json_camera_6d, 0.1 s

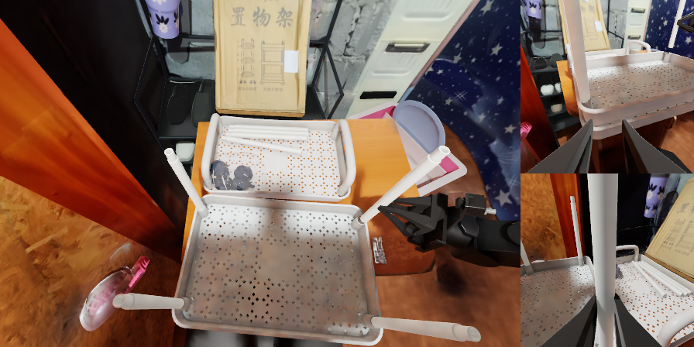R 244 62 449, -91 -36 20, 41 -78 47, 16. L -158 328 391, 40 -73 55, 91 36 -19, 29. Base. Camera 613, 1 -50 -86
{"right": {"position": [0.244, 0.062, 0.449], "rotation": [0.009, -0.509, -0.861, 0.414, -0.782, 0.466], "gripper": 0.016}, "left": {"position": [-0.158, 0.328, 0.391], "rotation": [0.055, -0.577, -0.815, 0.915, 0.356, -0.191], "gripper": 0.029}, "base": [0.000, 0.000, 0.000]}

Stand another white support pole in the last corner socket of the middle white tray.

{"right": {"position": [0.250, 0.061, 0.454], "rotation": [0.001, -0.506, -0.863, 0.424, -0.781, 0.458], "gripper": 0.000}, "left": {"position": [-0.158, 0.329, 0.391], "rotation": [0.057, -0.577, -0.815, 0.915, 0.356, -0.189], "gripper": 0.030}, "base": [0.000, 0.000, 0.001]}
